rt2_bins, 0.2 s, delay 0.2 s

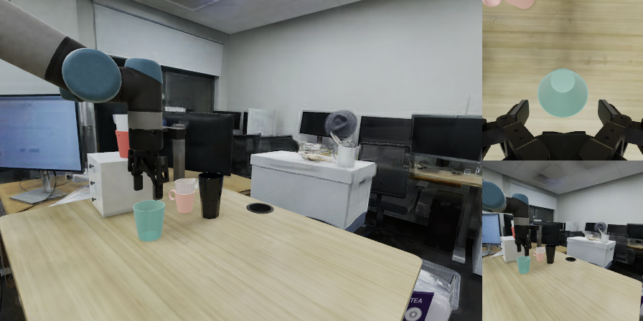R 490 -70 120, 0 0 -100, -9 -100 0, 85. Camera 141 -589 329, 80 56 -20, 58 -81 5

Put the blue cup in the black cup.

0 129 128 125 128 128 128 0
